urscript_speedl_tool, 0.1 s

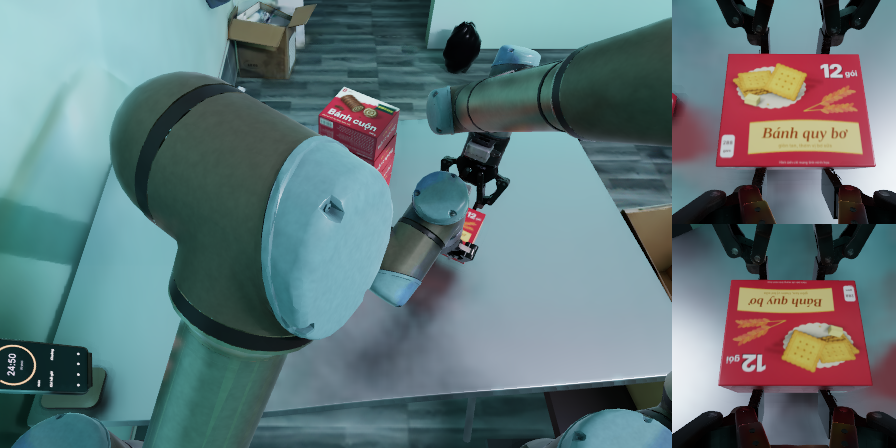R 261 789 646, -21 91 -37, -87 0 49, 48. L 204 792 547, 20 91 36, 87 0 -49, 48. Camera 884, 0 79 61, 100 0 0

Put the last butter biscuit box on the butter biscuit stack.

speedl(in_tool([0.032, 0.015, -0.045, 0.00, 0.00, 0.00]), a=5) # right
rq_move(114) # right
speedl(in_tool([0.016, -0.018, -0.053, 0.00, 0.03, -0.03]), a=5) # left
rq_move(116) # left
